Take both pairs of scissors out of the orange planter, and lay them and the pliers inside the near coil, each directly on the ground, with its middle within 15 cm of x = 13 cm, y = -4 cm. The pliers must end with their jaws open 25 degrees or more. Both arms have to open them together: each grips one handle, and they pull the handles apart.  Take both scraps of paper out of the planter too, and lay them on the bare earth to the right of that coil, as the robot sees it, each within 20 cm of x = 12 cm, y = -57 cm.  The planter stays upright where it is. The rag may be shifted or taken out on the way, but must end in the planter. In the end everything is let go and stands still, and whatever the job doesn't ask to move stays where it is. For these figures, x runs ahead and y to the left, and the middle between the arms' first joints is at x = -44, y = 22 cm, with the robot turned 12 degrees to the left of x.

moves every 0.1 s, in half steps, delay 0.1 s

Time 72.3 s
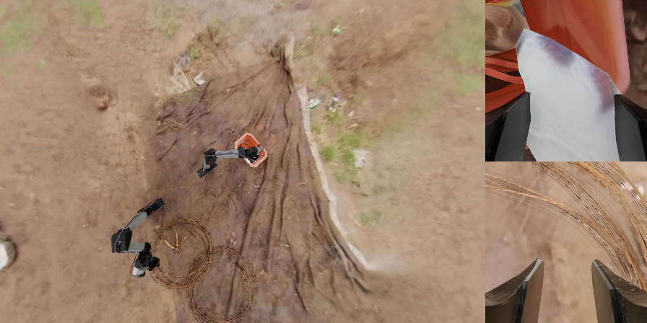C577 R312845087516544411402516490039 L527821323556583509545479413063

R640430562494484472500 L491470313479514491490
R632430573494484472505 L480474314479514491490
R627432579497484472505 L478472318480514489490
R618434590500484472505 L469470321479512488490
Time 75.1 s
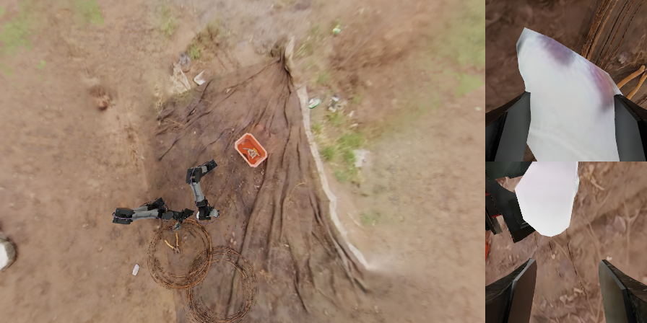C577 R390825201590536475457578454051 L412833194505583445485446417063

R502460488496506486500 L454464484487498503490
R503464490497504487500 L474466487487496500490
R503472493498504490500 L489468488488494498490
R502486494499502494500 L498468490488494498490
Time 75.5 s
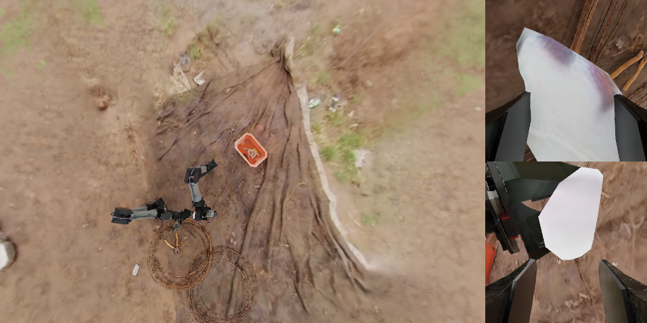C577 R390821200591531473459579454051 L406833193501582443485444419063

R501496496 L499470492490494500490
L498470493490494500490
L498470493491494498490
L497472495491496498490
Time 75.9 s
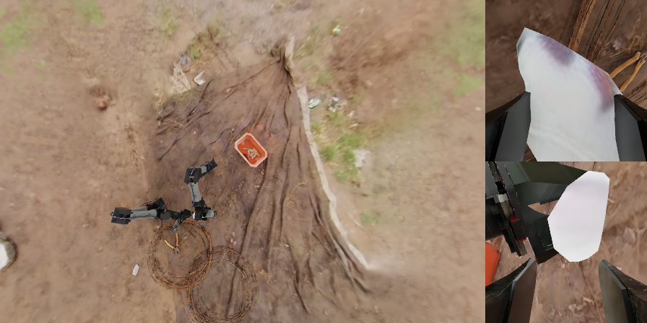C577 R390820199592529473461580454051 L406832193502582442486443419063

L498474496493498499490
L500482497
L501494498
hold
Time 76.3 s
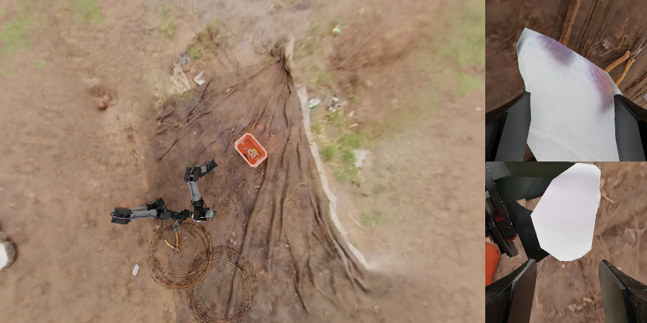C577 R390820199592529473461580454051 L405829192503580440487440421063

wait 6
R518504497498500499500
R535506492
R553514489
R568512486
R569502484498500493500
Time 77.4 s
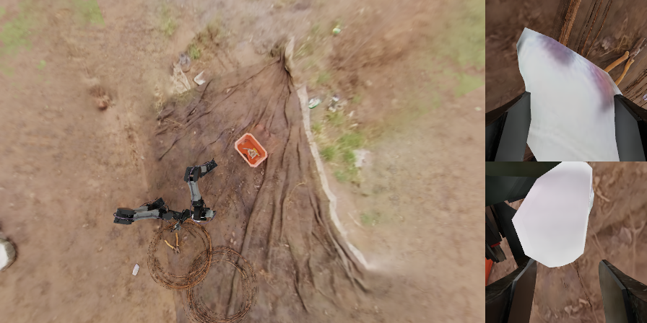C577 R393823199591532473459579455051 L405829192503579439487440421063

R561500485498500493500
R543494485498500493500
R528492487
R519488489
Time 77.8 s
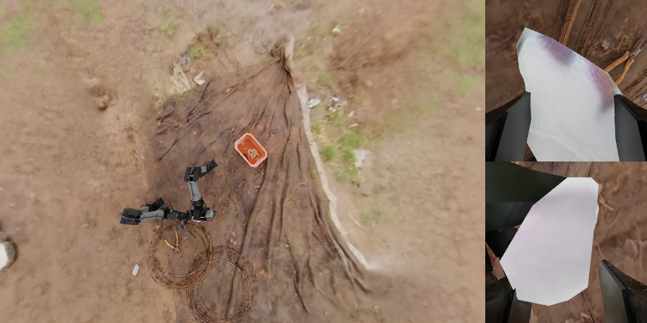C577 R399826198591531472459579455051 L405829192503579439487440421063

R519490492
R518492494
R516494493
R513494493
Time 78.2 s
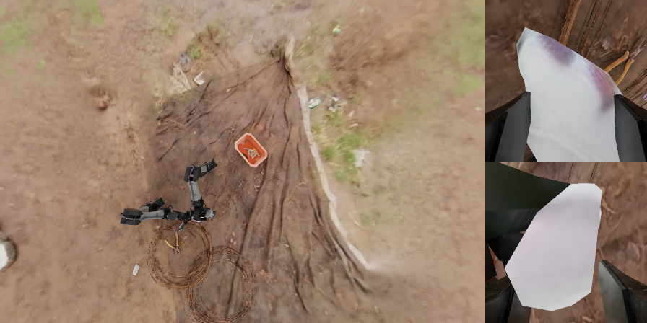C577 R401825197591530472460580455051 L405829192503579439487440421063

R508498496
R504498501499498502460
R503500503499498502460
R503494505501498498461
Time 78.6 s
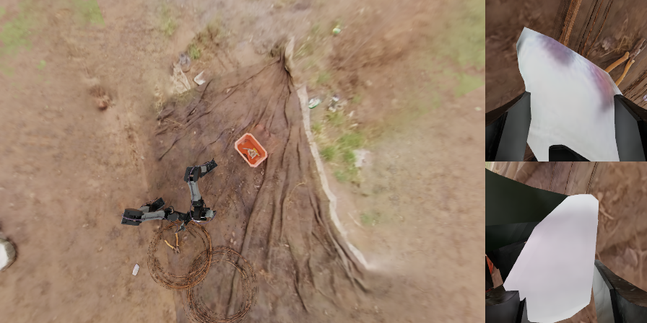C577 R401825196591530471459578453037 L406829192504580440487441421063

R503492505505500497465
R503492505505500497465
R503492505505500497465
R503492505505500497490
R505492504
R503492503
R503492503
R503492503
R503492503
R503492503
R503492500
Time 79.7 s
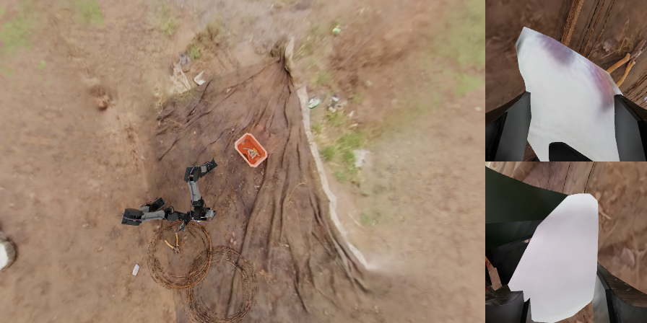C577 R401826196591530471459578452035 L406829192504580440487441420063

R503492500
R503492500
R503492503
R503492503
R503492500
R503492500
R503492500
R503492503
R503492500
R503492500
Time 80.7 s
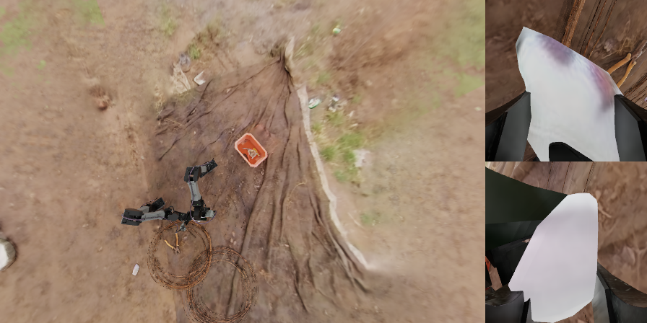C577 R401826196591531472459578454035 L406829192504580440487441420063

R503492500
R503492500
R503492500
R503492500
R503492503
R503492500 L500498497497500500515
R503492500 L500498497497500500515
R503492500 L500498497497500500514
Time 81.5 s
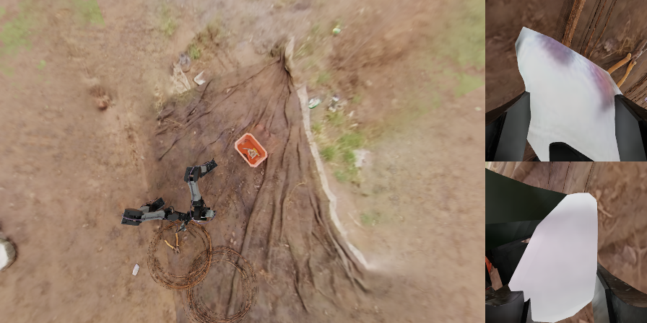C577 R402825196591530472460581457031 L406829192504580439487440421070

R497506497485496506474 L502504504
R482532493479498516474 L507498523508496496500
R481540492478498521474 L508486538509496495500
R481540492478498521490 L516462559511496493500
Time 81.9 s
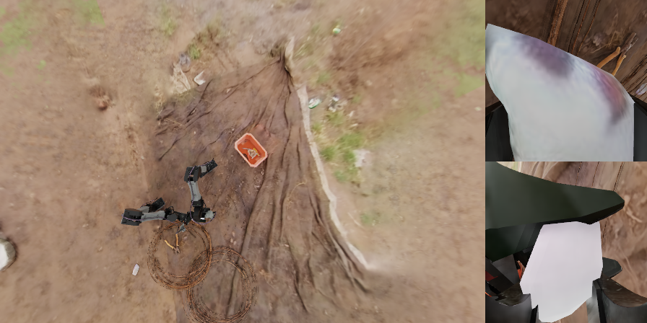C577 R404820197593524473467587463026 L404827190501577437487437423077

R481538495479498519490 L527436581510498490500
R478538477481502521490 L580444585517506483500
R474538459482506519490 L631474583524512473500
R468536428482512519490 L676510575533518465500
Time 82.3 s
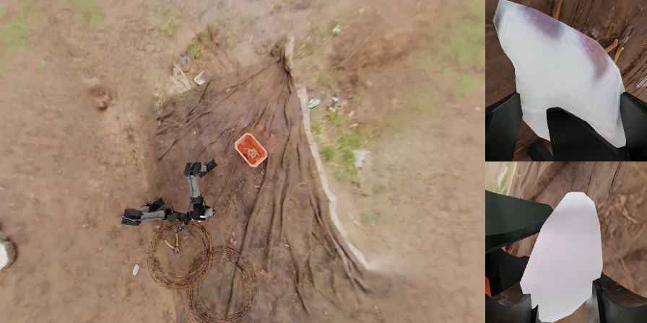C577 R404820197593525473466584459026 L409818196502578437484438423078

R464536401485518519490 L682518570536526462500
R455536371484524520490 L670520573534534464500
R452536359484526520490 L662524582536538468500
R451534345482526522490 L656522600535540472500
